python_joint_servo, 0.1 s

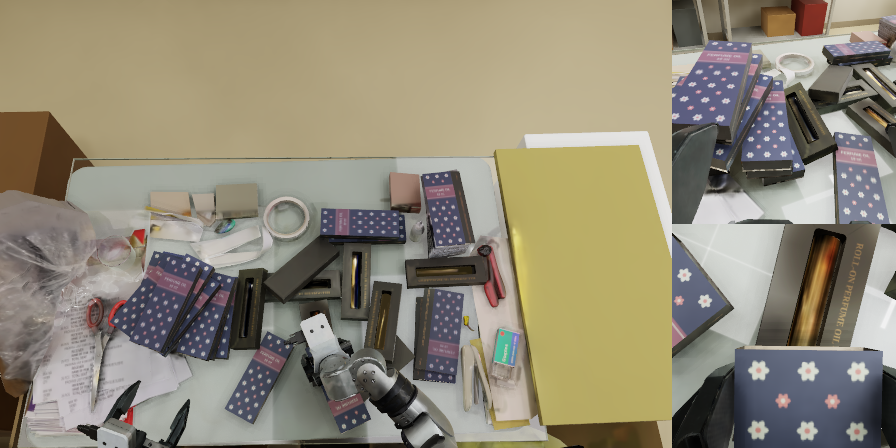R joints -40 -5 34 1 92 65 -79, 260 19 55, 42 17 -89, 39 -92 1, 61. L joints 12 17 73 -39 -20 48 -82, 168 273 209, 90 -37 -24, -37 -93 5, 81. Camera 77 8 1117, 38 -2 -92, -2 -100 1
right.servo_j([-0.696, -0.093, 0.591, 0.013, 1.610, 1.139, -1.376])
right.gripper.move(0.061)
left.servo_j([0.213, 0.293, 1.282, -0.682, -0.342, 0.835, -1.439])
left.gripper.move(0.081)

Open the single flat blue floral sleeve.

right.servo_j([-0.696, -0.093, 0.589, 0.013, 1.613, 1.140, -1.379])
right.gripper.move(0.057)
